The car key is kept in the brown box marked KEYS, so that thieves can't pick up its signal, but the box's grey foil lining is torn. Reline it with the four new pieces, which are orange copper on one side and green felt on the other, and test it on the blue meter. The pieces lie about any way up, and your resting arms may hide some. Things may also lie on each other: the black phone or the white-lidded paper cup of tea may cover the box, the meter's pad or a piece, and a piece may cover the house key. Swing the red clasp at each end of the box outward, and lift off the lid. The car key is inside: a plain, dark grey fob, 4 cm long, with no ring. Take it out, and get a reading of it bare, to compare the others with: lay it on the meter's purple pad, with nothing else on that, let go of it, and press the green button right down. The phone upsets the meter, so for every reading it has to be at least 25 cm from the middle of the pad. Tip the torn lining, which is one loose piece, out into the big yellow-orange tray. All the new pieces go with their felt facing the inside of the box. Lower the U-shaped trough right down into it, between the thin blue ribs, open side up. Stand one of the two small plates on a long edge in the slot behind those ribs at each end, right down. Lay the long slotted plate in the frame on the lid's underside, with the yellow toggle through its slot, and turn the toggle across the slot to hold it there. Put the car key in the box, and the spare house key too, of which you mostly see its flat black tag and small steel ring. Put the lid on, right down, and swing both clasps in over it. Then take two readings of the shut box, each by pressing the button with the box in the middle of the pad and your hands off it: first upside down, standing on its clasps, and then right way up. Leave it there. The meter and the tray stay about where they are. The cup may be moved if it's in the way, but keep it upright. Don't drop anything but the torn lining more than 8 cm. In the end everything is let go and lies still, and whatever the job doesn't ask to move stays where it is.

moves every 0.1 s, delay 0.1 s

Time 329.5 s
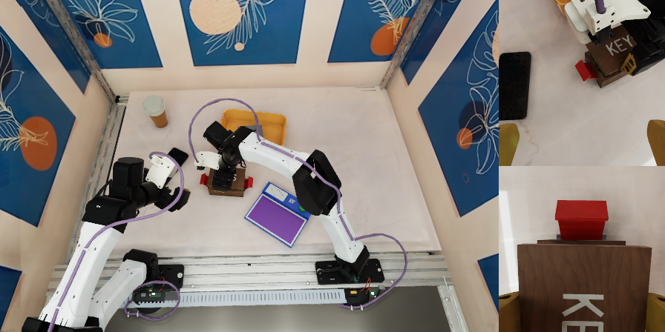C560 R472721367466594504509499600076 L443689345537571561585501448090

R504503499
R504502499
R503501499
R503501498
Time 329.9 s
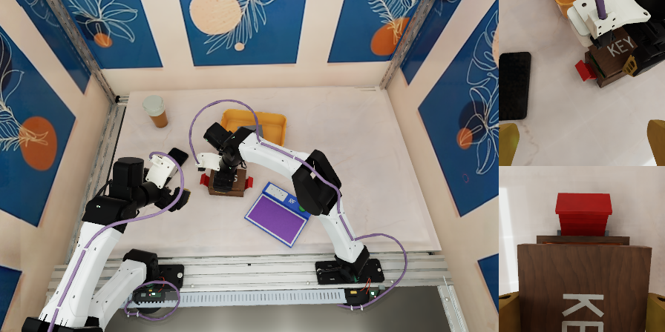C560 R473722366468595504508499600076 L443689345537571561585501448090

R502501498
R502501498
R502500499
hold
R497501500
R492502500499499500500
R492503501
R492501503
R492497503
R492496503
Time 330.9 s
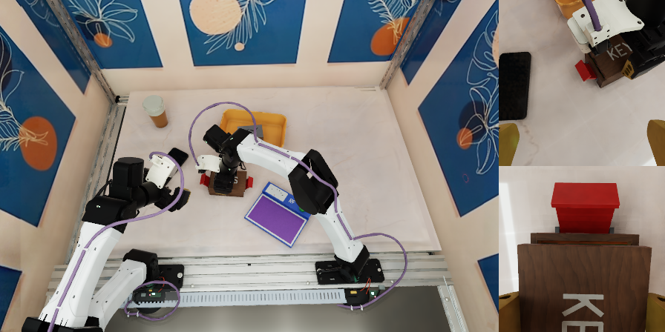C560 R473725366470595502508500600076 L443689345537571561585501448090

R492498503
R493500502500500501500
R493502502
R493503502
R492504502
R491505502
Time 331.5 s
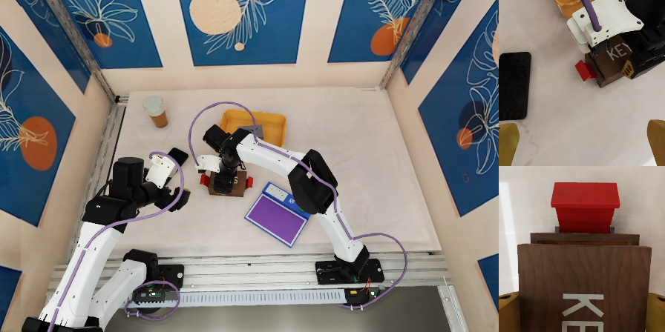C560 R473725366471596502508500600076 L443689345537571561585501448090

R490505502
R489505503
R490505503
R490504502
R492505502500499501500
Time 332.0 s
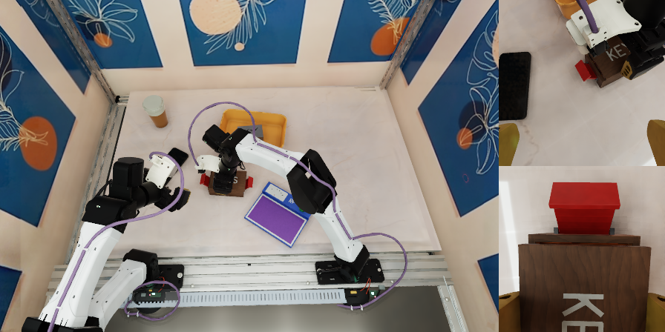C560 R473725366471596502508501600076 L443689345537571561585501448090

R493506502
R493506502
R493506502
R493506502
R493506502
R493506502
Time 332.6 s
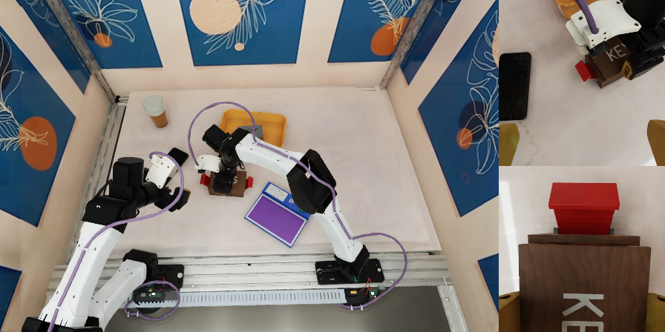C560 R473725367471596502508501600076 L443689345537570561585501448090

R493506501
R494506501
R495506500
R495506500
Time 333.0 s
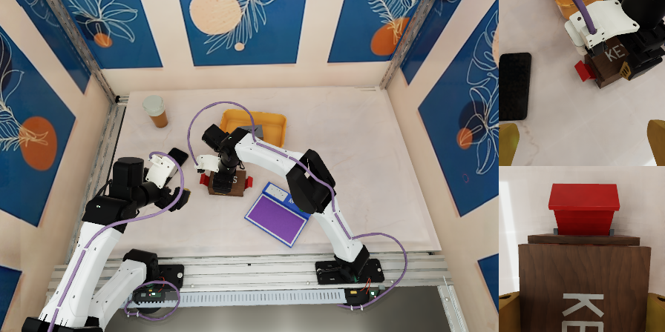C560 R472725367471596502508501600076 L443689345537570561585501448090

R495506500
R495505501
R495506501
R495506500
R495506501
R495506501
R495506501
R497502500
R499498499
R498498499501500502500
R498498499
R497498500
R496498500
R494498500
R493498500501499503500
R493498500
R493498500
R493498500
R493498500
R493498500
R493498500
R494498500
R497498500
R500497499
R500497499
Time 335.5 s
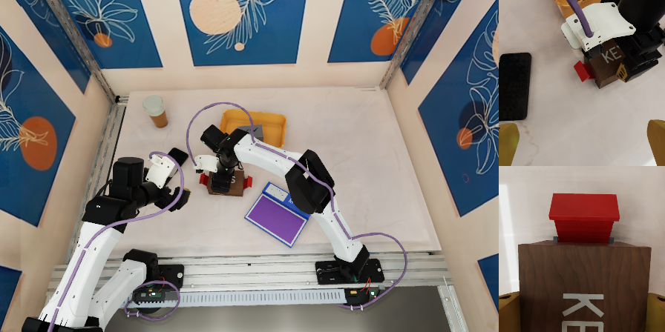C560 R470726367469595502507500600076 L443689345537570561585501448090

R500498499
R500497499
R500498499
R500498499
R500498499
R500498499
R501498499
R501498499
R501498499500500500517
R501498499500500500517
R502498500500500499511
R504499500
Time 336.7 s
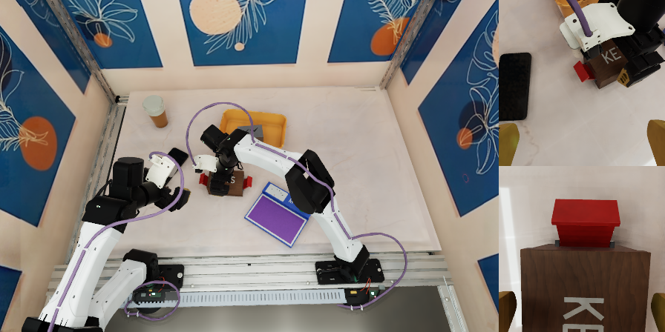C560 R469726367468595502507500600092 L443689345537570561585501448090

R504499500
R504499500
R504499500
R504499500
R504486500 L512504505507523501495
R504473500501500500500 L525506510513547501495
R505441499504497511500 L522518521517559505490
R506413497507493523500 L518528527518564507490
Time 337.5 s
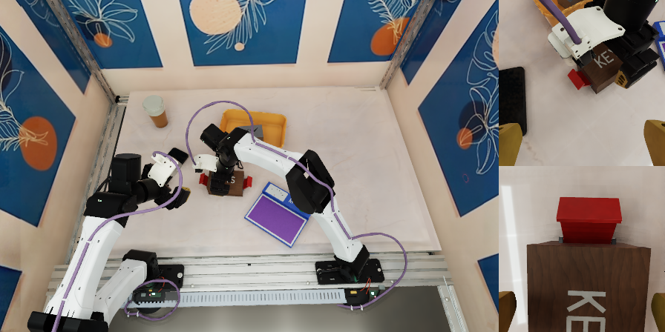C560 R470724366468595501506501600092 L445691348547569555573505432084

R518399500513490538495 L512534523513562505490
R527397508519488551495 L508533517508558503490
R549452513514493544490 L506529514502551499490
R559503515509497534490 L506530509493545497490
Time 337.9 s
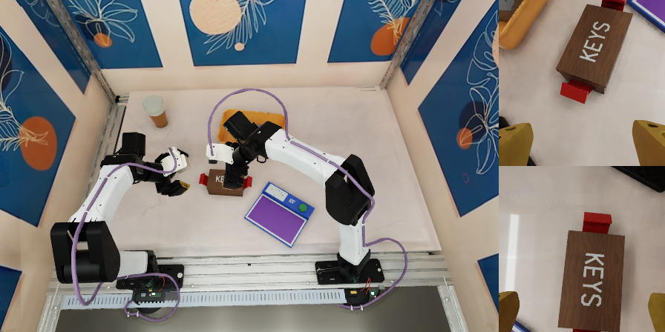C560 R481701363442581505501494600086 L447705361564573526526512404068

R556545505498501517490 L506530509489532496490
R550559497491504506490 L505528510487520495490
R524528500497503505490 L505515496488511494490
R504503504502500507490 L505504486489506494490
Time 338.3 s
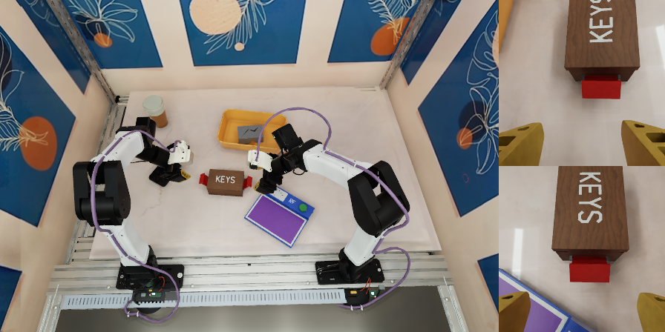C560 R504717363435576503508504600071 L447716373566575505496509401053

R494490508505499508490 L505498477489504494490
R493489507505499507490 L505496477489503494490
R495490505504499506490 L505496478489502494490
R496491504503499505490 L505497479489501494490
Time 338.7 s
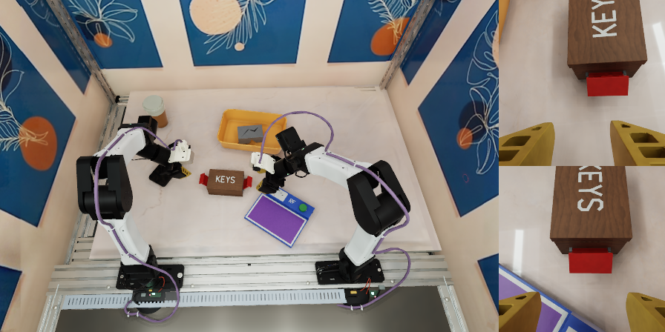C560 R504718363432574504508503600054 L447717374567574502493509401036

R497493503502499504490 L504498480489501495490
R498495502502499503490 L503500483490500497490
R500496501501500502490 L502501486492500498490
R501497501501500501490 L501501490494500499490
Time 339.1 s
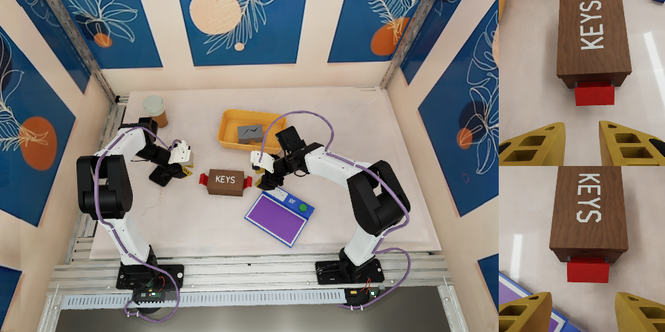C560 R503717364430571504507502600041 L448716371570572498492505400022

R502498501500501500490 L500502493496500500490
R501498501500501500490 L499502495497500500492
R501499501500501500490 L499502497499500501494
R501499500500500499490 L499502499499500501495
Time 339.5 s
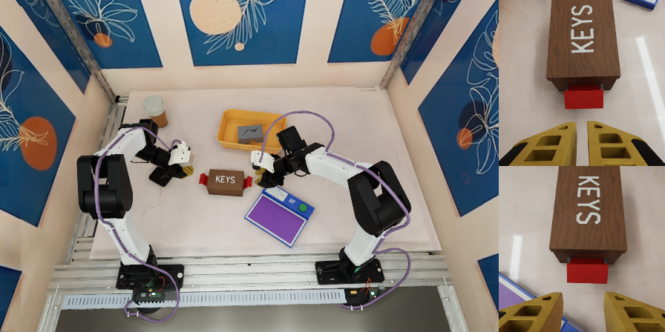C560 R503717364429571504507501600024 L449716369570571494491501400004

R501500500500500499490
R501500500500500499490
R501500500500500499492
R501500500500500499493
